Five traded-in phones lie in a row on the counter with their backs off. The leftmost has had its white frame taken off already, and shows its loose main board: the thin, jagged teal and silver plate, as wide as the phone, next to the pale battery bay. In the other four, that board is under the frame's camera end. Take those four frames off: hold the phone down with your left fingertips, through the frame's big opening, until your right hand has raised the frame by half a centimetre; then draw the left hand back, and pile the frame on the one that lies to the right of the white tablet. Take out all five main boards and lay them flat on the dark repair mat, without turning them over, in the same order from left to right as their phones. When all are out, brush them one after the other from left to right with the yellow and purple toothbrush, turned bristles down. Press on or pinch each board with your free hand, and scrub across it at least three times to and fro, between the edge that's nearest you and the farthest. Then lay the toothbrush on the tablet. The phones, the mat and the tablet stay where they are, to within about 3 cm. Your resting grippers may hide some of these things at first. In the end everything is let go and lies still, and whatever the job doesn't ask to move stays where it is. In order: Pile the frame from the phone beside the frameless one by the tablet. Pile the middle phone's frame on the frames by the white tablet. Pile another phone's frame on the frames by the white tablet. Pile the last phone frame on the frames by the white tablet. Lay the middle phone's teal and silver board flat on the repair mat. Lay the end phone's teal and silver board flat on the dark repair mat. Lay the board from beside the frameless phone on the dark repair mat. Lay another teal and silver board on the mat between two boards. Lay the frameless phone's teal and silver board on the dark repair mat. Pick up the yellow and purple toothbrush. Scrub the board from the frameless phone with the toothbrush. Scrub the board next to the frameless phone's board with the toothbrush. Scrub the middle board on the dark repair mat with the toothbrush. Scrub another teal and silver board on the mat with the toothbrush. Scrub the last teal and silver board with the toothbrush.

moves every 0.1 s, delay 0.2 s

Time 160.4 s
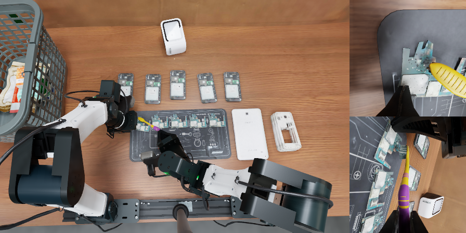C571 R488679297456545578474411537011 L463694305528596506596471502000

R522507463498499495490 L501505502
R517504474498500497490 L501505502
R505504500 L501505502
R497503518499502499490 L501505502
R488504533 L501505502
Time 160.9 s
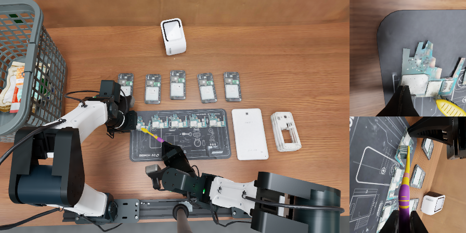C571 R492679287455545577472411536011 L463694305528596506596471502000

R482505544 L501505502
R485506534499498496490 L501505502
R490508519499496495490 L500505501
R502508494499496495490 L500505501
R510509477499497495490 L500505501
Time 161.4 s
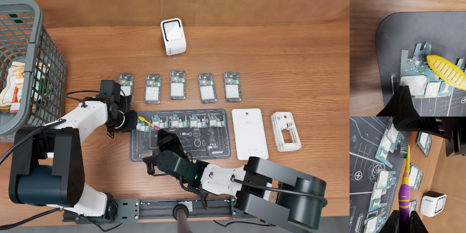C571 R488680298457545578475411538011 L463694305529595506596471502000

R518509465499497495490 L500505501
R523508457499498496490 L500505501
R517505472 L500505501
R510503489499501499490 L500505501
R499503514 L500505501
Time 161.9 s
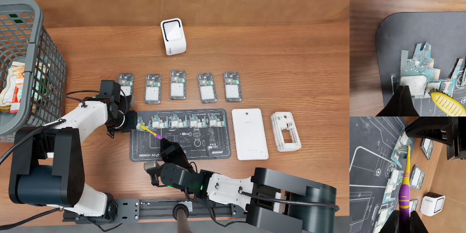C571 R492680287455545577472411536011 L463694305529595506596471502000

R492504529 L500505501
R486505539 L500505501
R482505541500499497490 L500505501
R489507521499497496490 L500505501
R497509504499496495490 L500505501
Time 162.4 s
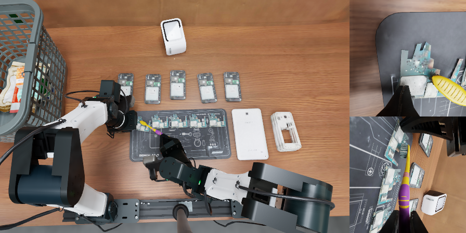C571 R489680297457545578475411538011 L463694305529595506596471502000

R508509481499496495490 L500505501
R515508466499497495490 L500505501
R521508460499497495490 L500505501
R520506463499499497490 L500505501
R512504486 L500505501
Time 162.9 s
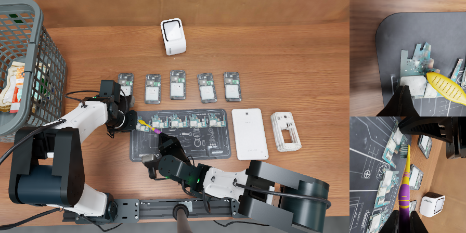C571 R490680293456545578473411536011 L463694305529595506596471502000

R503502504499502500490 L500505501
R493503525 L500505501
R486505539 L500505501
R484506541499500497490 L500505501
R484506532499497496490 L500505501
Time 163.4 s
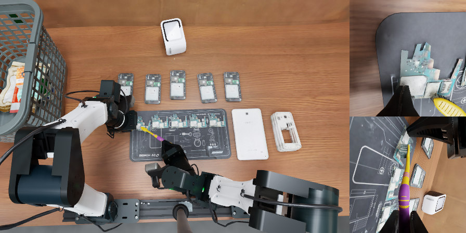C571 R491680292457545578475411538011 L463694305529595506596471502000

R495507508499496495490 L500505500
R504509489499496494490 L500505501
R514508471499496495490 L500505501
R522508458499497495490 L500505501
R520506463499498496490 L500505500
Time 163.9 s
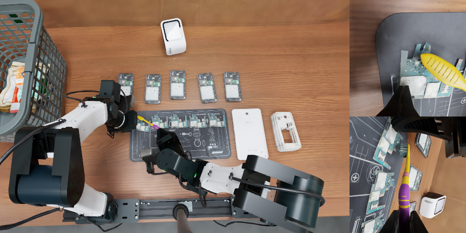C571 R489680296457545578474411537011 L463694305529595506596471502000

R516504475 L500505500
R505503500499502499490 L500505500
R497503518 L500505501
R489505533 L500505500
R482505544 L500505500
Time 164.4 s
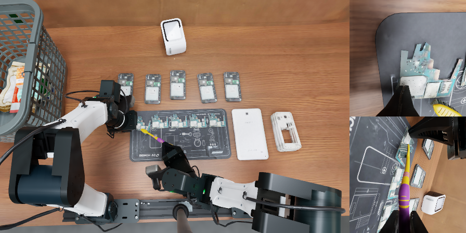C571 R492680287455546577473411537011 L463694305529595506596471502000

R485505531500498497490 L500506500
R491505515500497496490 L500505500
R496505505499496496490 L500505500
R496505504499497497490 L500505500
R497505503499497497490 L500505500
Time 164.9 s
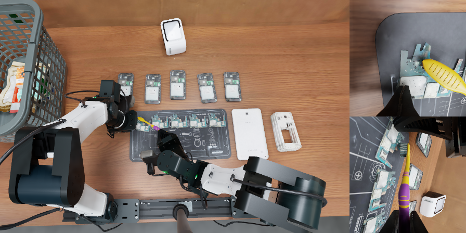C571 R488680298457545578474411537011 L463694305529595506596471502000

R497505503499498497490 L500505500
R497505503499498497490 L500505501
R497505503499498497490 L500505500
R497505503499498497490 L500505500
R497505503499498497490 L500505500
R498505502499498498490 L500505500
R500505501 L500505500
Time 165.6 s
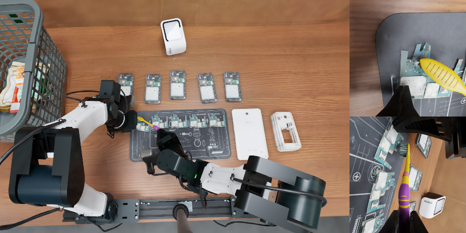C571 R488680298457545578474411537011 L463694305529595506596471502000

R501505500 L500505500
R501505500 L500505500
R501506499 L500505500
R496486501501499502490 L499490507502499501500
R490467502503500506490 L499474512505499501500
R493455502503501506490 L502463512505499501500
R499449501503501506490 L505453514506499500500
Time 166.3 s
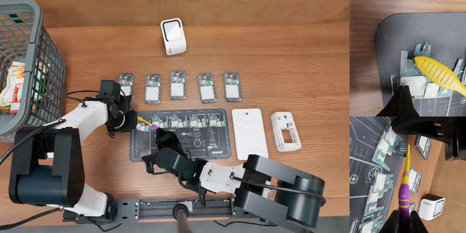C571 R487679299457547577471412538011 L463694305529596506596471503000

R512454499504505507490 L522459517507499500500
R524463497504509508490 L536471515505499500500
R535480495504512505490 L544489510502498500500
R545495494503514503490 L543501509500496501500
R534499496503513504490 L529510510500494501500
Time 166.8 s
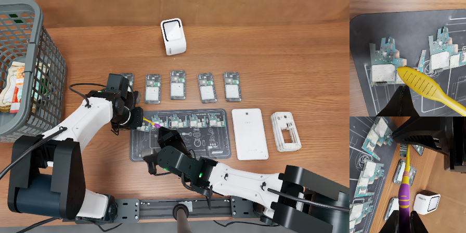C571 R493671297460549577470413540011 L473686305529596504596471498000

R522497499503510505490 L517512512501494501500
R511495501504507507490 L506509512502494500500
R507497501504506507491 L501509509502495500500
R505499501503505505491 L500508505501497500500
R506503500502505503491 L500508503
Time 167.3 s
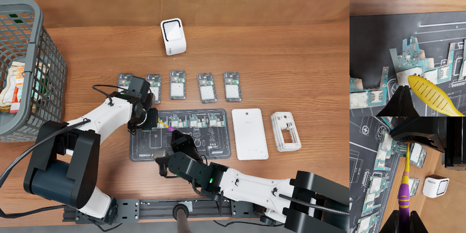C571 R501674295465549580473413541011 L481693306528596504596472500000

R505499500503504504491 L500503503
R505496500503504504491 L500503503
R505494500503504504491 L500503503
R504493501503504504491 L500503503
R504493500503504504490 L500503503
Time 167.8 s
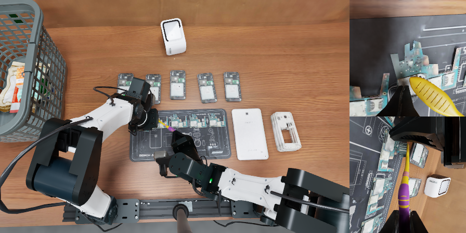C571 R501676295466549580473413542011 L481694306528596504596472501000

R504493500503504504490 L500503503
R504493501503504504490 L500503503
R504493500503504504490 L500503503
R504494500503504503490 L500503503
R504494500503504503490 L500503503
R504493500503504504490 L500503503
R504493501503504504490 L500503503
R504493501503504504490 L500503503
R504493501503504504490 L500503503
R504493500503504504490 L500503503
R504493500503504504490 L500503503
R504494500502504503490 L500503503
R503494500502503503490 L500502503
R503494500502503503490 L500503503
R503494500502503503490 L500503503
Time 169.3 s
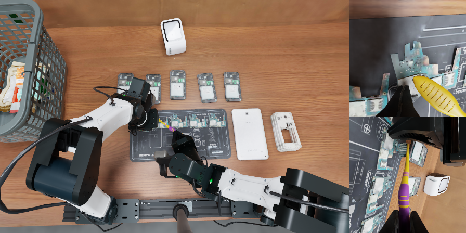C571 R502676295466548581475412541011 L481694306528596505596472501000

R503494500502503503490 L500503503
R502494500502502502490 L500503503
R502494500502502502490 L500503503
R502494500502502502490 L500503503
R502494500502502502490 L500503503
R502502500502503503490 L500503503
R501510501502504503490 L500503503
R502516500501504501490 L500503503
R505518499501503500490 L500503503
R515510483500502499490 L500503503
R526509466498500495490 L500503503
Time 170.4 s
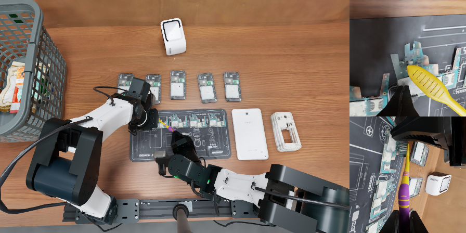C571 R501679296467545583478411540011 L481694306528596505596472501000

R526505466498500496490 L500503503
R521504476 L500503503
R506503500499502501490 L500503503
R495502516 L500503503
R485505529 L500503503
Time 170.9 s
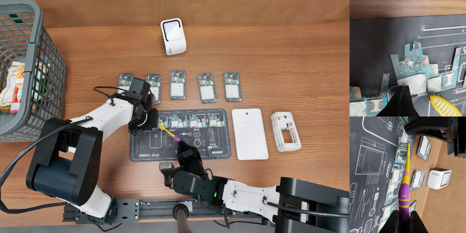C571 R506679287468545583477411539011 L481694306528596505596472501000

R477503538 L500503503
R481505527498497497490 L500503503
R487506514498495496490 L499503503
R501507491498495496490 L500503503
R511507475497495496490 L500503503
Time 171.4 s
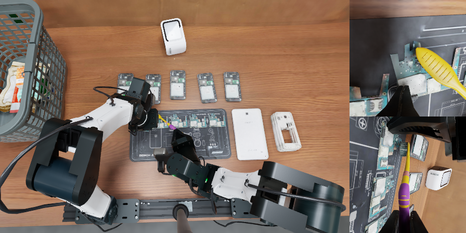C571 R502680298471545585479411540011 L481694306528596505596472501000

R520506464497496497490 L500503503
R524506457498497498490 L499503503
R518505472 L500503503
R510503488499501501490 L500503503
R498503511 L500503503
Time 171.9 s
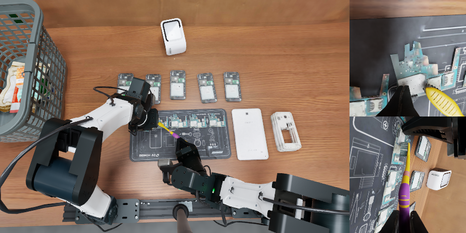C571 R506679288468545583476411539011 L481694306528596505596472501000

R488503525 L499503503
R482504534 L499503503
R477503535499498498490 L500503503
R485506517498496497490 L500503502
R494508501497495496490 L499503502
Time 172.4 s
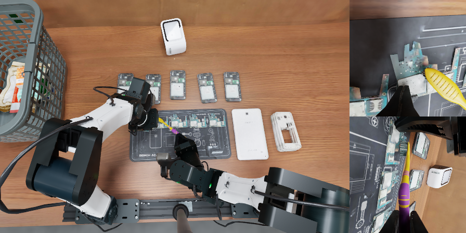C571 R503680297471545585480411540011 L481694306528596505596471500000

R508507480497495496490 L499503502
R516506466497495497490 L499503502
R522505459498496497490 L500503502
R523505462498498499490 L500503502
R513504484 L499503502
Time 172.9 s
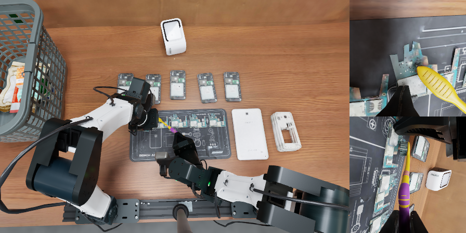C571 R505679291469545583477411540011 L481694307529596505596471500000

R503502502499501501490 L499503502
R491503521 L499503502
R482504534 L499503502
R478504535 L499503502
R479504527498496497490 L499503502
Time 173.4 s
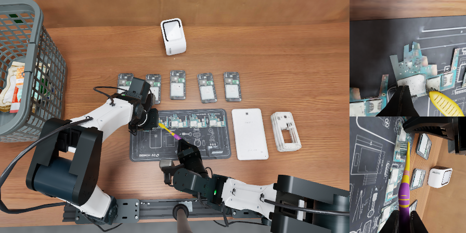C571 R505680293470545584480411540011 L481694307529596505596471500000

R491506506498495496490 L499503502
R502508489497495496490 L499503502
R513507471498496497490 L499503502
R523506458498496497490 L499503502
R523505461498498498490 L499503502
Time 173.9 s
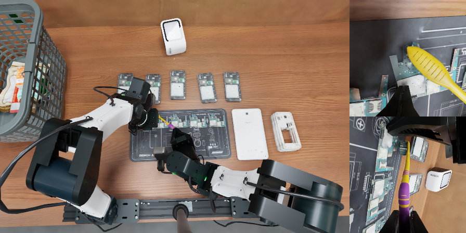C571 R502680297470545584478411540011 L481694307529596505596471500000

R519504473 L499503502
R506503496499501501490 L499503502
R496502513 L499503502
R486504527 L499503502
R478504538 L499503502
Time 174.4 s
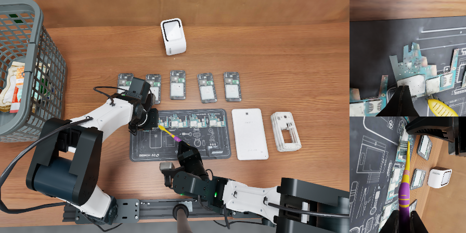C571 R506679288469545583477411540011 L481694307529596505596471500000

R476485528500498501490 L500488507503497500500
R478468514502497505490 L502473513505497499500
R488458504502497505490 L505462512505498499500
R494450503503499506490 L508452513506498499500
R511459500503505506490 L525457515507498499500
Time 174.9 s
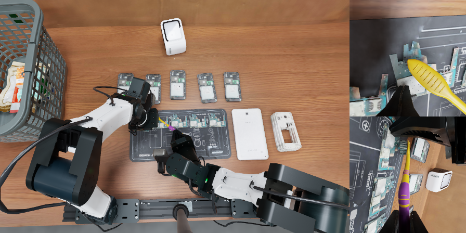C571 R502677297470547583476412542011 L481693305528596503596472501000

R525471498503509505490 L538470513505498499500
R537487495502512504490 L545489509502497500500
R545498493502514503490 L544504507500495500500
R533503495502512503490 L530513507500494501500
R520502498503509505490 L519512510502494500500
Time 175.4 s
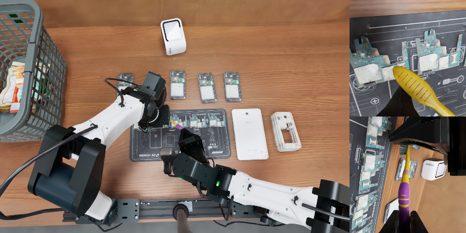C571 R512671295478548585478413544011 L494687305528596503596472498000

R509502501503506505491 L509507513503494499500
R505505501502504504491 L504507510502495500500
R503506501502503502491 L501508507501496500500
R503507500501502502491 L501509505501497500500
R503503500 L500506504
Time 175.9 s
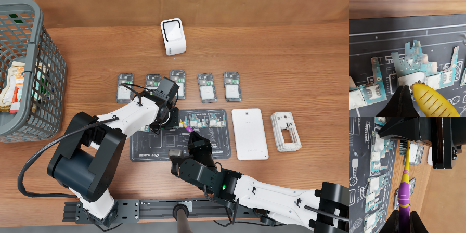C571 R516674294482547587483412544011 L499694307528596504596472501000

R503500500 L500505504
R502498500 L500505504
R502498500502502502491 L501505503
R502498500502502502491 L501505503
R502498500 L500505504
R503498500 L500505504
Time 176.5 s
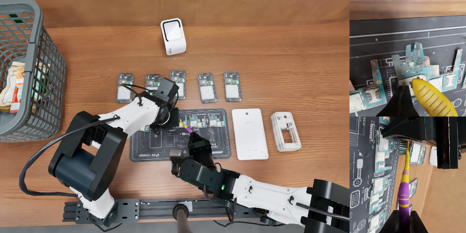C571 R517675294482546587483412544011 L499694307528596504596472501000

R502498500 L500505504
R502498501 L501505504
R502498501 L501505504
R502498500 L500505504
R502498500 L500505504
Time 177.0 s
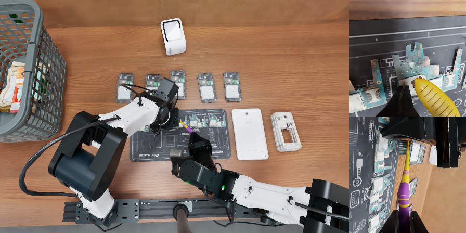C571 R517675294482546587484411543011 L499694307528596504596472501000

R502498500 L500505504
R501498500 L501505503
R501498500 L501505503
R501498500 L500505504
R501498501 L500505504
R502498501 L500505504
R501498500 L501505504
R501498500 L501505503
R501498500 L500505504
L500505504
L500505504
L501505503
R503506501500500500490 L501505503
R504512501500500498490 L500505504
R504518501 L500505504
